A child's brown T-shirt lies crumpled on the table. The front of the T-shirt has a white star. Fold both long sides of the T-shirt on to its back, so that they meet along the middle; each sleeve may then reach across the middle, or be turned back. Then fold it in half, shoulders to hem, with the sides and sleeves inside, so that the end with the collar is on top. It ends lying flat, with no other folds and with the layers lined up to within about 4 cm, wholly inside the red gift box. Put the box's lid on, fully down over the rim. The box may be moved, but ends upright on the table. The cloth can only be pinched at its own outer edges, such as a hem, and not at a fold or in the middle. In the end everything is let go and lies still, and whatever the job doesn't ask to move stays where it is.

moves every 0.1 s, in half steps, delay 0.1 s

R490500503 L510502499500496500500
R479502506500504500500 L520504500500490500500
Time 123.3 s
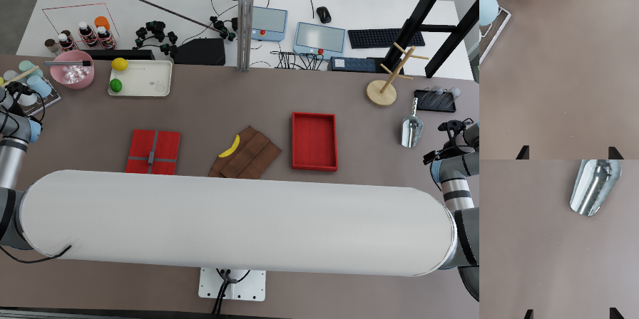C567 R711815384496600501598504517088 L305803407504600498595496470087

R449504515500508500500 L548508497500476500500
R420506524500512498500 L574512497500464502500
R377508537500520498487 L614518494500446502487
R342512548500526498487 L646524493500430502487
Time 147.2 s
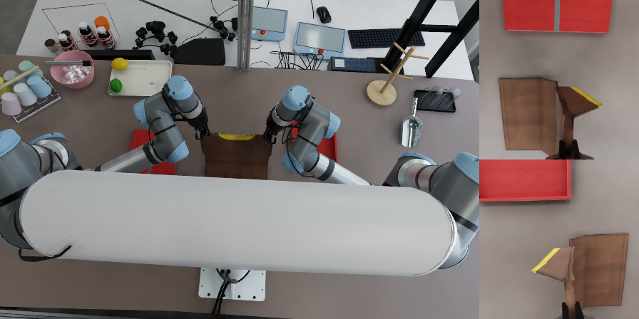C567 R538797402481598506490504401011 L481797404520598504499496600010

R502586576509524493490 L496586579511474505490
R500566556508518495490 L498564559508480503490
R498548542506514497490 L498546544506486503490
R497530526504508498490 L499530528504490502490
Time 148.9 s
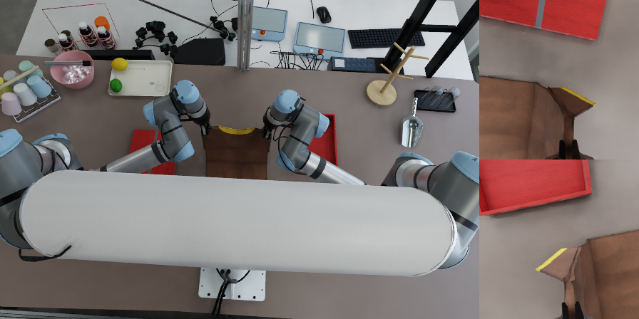C567 R538809413485598513478509403011 L481809415516598511487491599010

R502534542501508490490 L504534542501490508490
R504552564501514486490 L506554564501486512490
R506568584500518484490 L506570582502482516490
R506584602500520482490 L508586600502480518490
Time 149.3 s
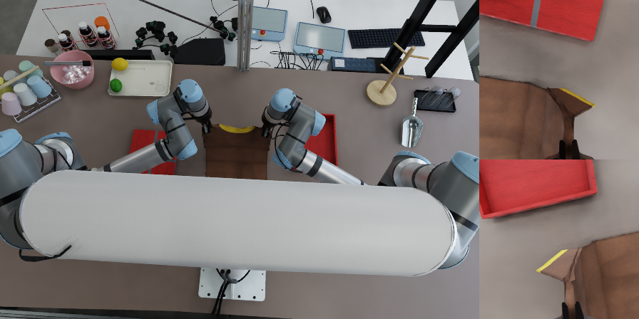C567 R538814418490599513474510404011 L481814421512599513483490598010

R508594614500522482490 L509598612502480520490
R508604618500518484490 L508606616502482518490
R508608618501514486490 L508612616502486516490
R509610610501508490490 L505614610501492510490
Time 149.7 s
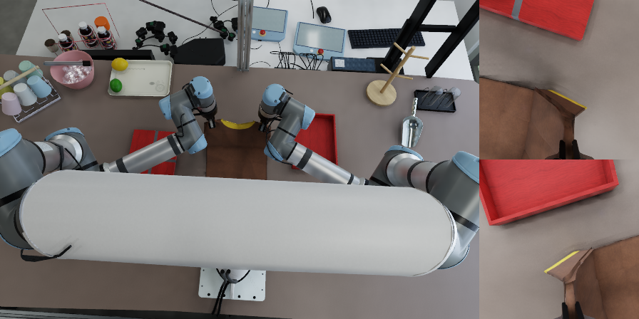C567 R539826431498599514468512406011 L483826434503599514476487596010

R508612604501502494490 L503614604501498506490
R507608594 L501610592500502502490
R509602586500494500490 L501604584500506500490
R507588572500494500490 L499590570500506500490
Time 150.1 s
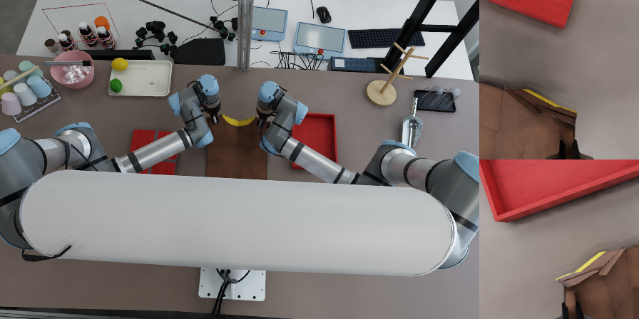C567 R539840443501599514467513407011 L483840445500599514475487596010

R506576562500494502490 L500578560500506498490
R505556546 L498558544
R504540536 L499542534
R502524524500498500519 L498524522500504500521
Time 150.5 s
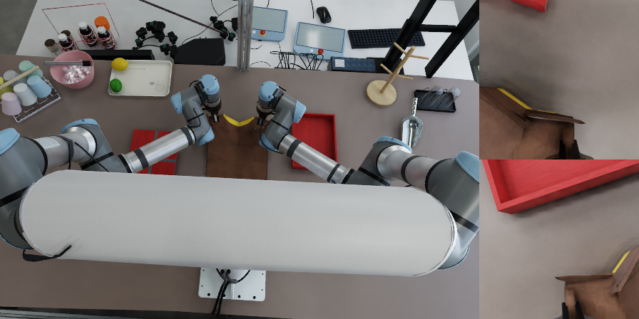C567 R540849449500599514469513406011 L483849452501599514477487597010

R502512516500498500519 L499514514500502500521
R501504512500498500519 L499506510500502500521
R503500508500498500519 L499502506500500500521
R503498506500500500514 L498498504500500500518
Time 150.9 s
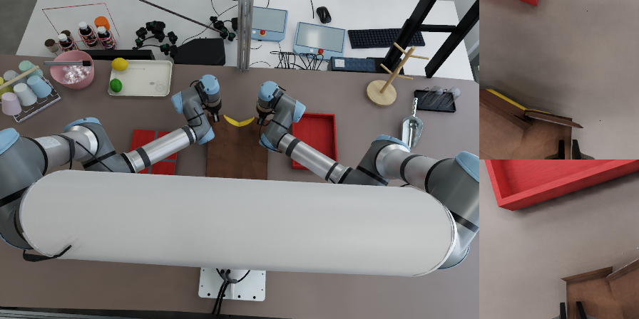C567 R540851450500599514470513406031 L483851453501599514478487597028

R503496506 L498498504
R500496504 L498498502
R500496504
hold
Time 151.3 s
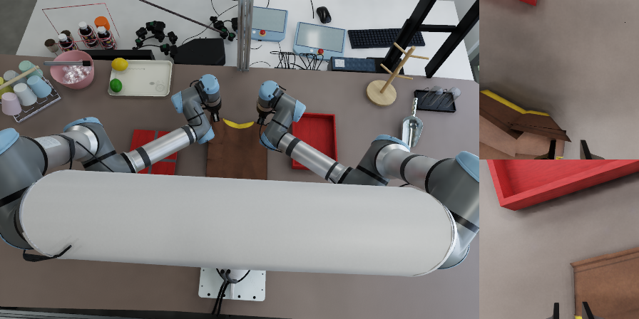C567 R540851451500599514470513406030 L483851454501599514478487597030

hold
hold
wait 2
R500492498 L500490500
R500480498 L500480500
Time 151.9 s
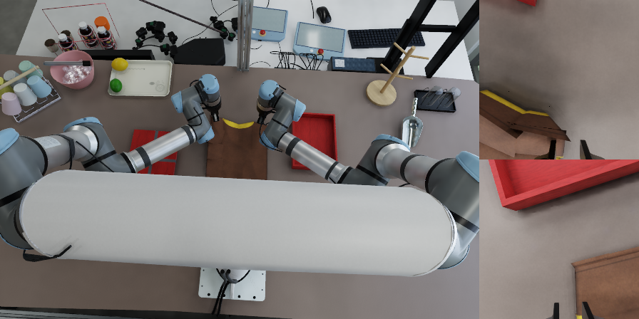C567 R540851451500599514470513406030 L483851454501599514478487597030

R501460492500490500500 L493460495500508500500
R503444486498482500500 L485444489498516502500
R509432473496460498500 L470430477494536503500
R512424461492442497500 L455420468492554505500
